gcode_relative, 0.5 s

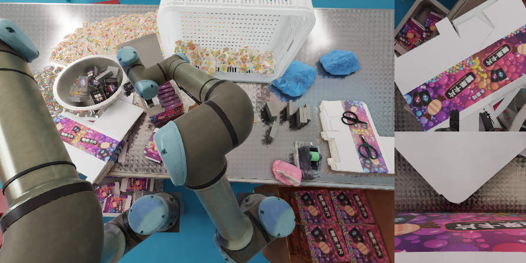R 519 302 46, 0 0 -100, 90 44 0, 41. L 291 575 339, 0 0 -100, 81 59 0, 20. Camera 34 38 852, 37 2 -93, 1 -100 -2

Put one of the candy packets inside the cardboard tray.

T1 G91 G1 X-0.3 Y0.0 Z-5.0 A0.0 B0.0 C0.0 S53.7
T2 G91 G1 X0.0 Y0.0 Z0.0 A0.0 B0.0 C0.0 S19.5
